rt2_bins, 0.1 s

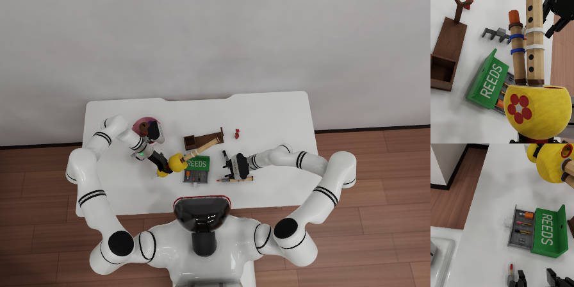R 275 -97 133, 2 54 -84, 98 14 12, 34. L 298 157 162, -30 -45 -84, -88 -21 43, 30. Camera 42 -31 1300, 30 -2 -95, -6 -100 0

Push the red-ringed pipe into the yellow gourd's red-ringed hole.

0 126 121 120 130 130 125 118 128 128 128 128 128 128 255
